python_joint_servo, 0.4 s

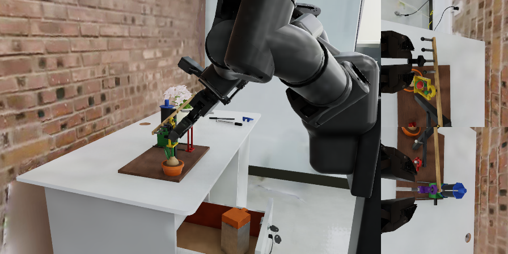R joints 13 -125 -39 -152 -164 -4 -62, 393 -145 210, 70 3 -71, 3 -100 -1, 31. L joints 36 119 50 -149 153 -1 71, 398 163 157, 64 2 -77, 1 -100 -2, 11. Camera 55 958 423, 34 -90 -27, -94 -35 0
right.servo_j([0.232, -2.189, -0.687, -2.653, -2.860, -0.070, -1.077])
right.gripper.move(0.031)
left.servo_j([0.627, 2.069, 0.872, -2.609, 2.673, -0.018, 1.244])
left.gripper.move(0.011)

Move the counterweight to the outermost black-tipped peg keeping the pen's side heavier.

right.gripper.move(0.032)
left.servo_j([0.633, 2.081, 0.873, -2.582, 2.673, -0.008, 1.230])
left.gripper.move(0.000)
